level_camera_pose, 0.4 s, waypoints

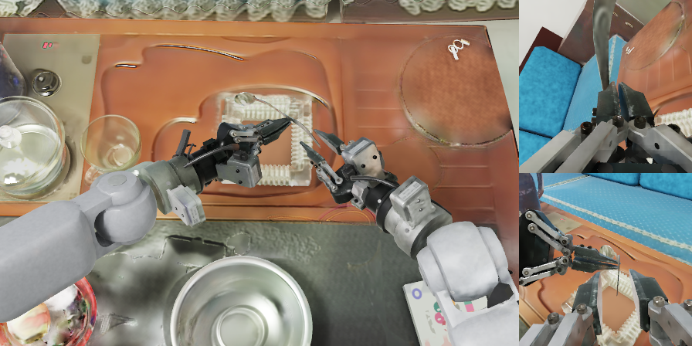R 79 885 408, -57 38 73, 75 -12 65, 27. L 42 926 459, 81 19 56, 15 84 -51, 5. Camera 1125, 0 93 37, 100 0 0
R520721352443538573575488565027 L511732365581519556515584449005

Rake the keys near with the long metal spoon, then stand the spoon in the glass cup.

R519722353443539573575488565026 L511731365581519556515585449000
